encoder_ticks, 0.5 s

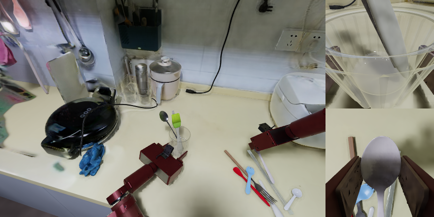R joints 53 60 -27 -76 94 51 29, 743 -329 100, 40 14 -91, 31 -95 0, 32. L joints 14 107 -41 -53 8 16 -25, 777 -52 24, 72 -65 -26, -67 -74 -1, 66. Base. Camera 396 3 550, 77 1 -64, 1 -100 0
2655,2734,1739,1178,3122,2625,2380,32,2204,3267,1581,1446,2141,2228,1759,66,0,0,2048

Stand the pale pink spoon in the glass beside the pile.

2768,2766,1730,1020,2905,2550,2704,0,2204,3267,1581,1446,2142,2228,1759,51,0,0,2045
